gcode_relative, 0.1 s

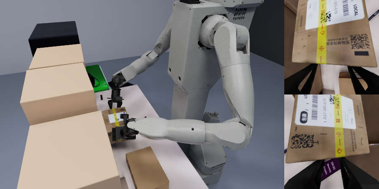R 512 -77 136, 27 53 -80, 96 -8 27, 39. L 520 142 134, 17 -57 -81, -97 6 -25, 80. Camera 642 845 900, -27 -78 -56, -94 33 0

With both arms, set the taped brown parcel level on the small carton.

T1 G91 G1 X-0.1 Y-0.3 Z0.5 A0.0 B0.0 C0.0 S40.3
T2 G91 G1 X0.0 Y-0.1 Z0.9 A0.1 B0.1 C0.0 S80.3
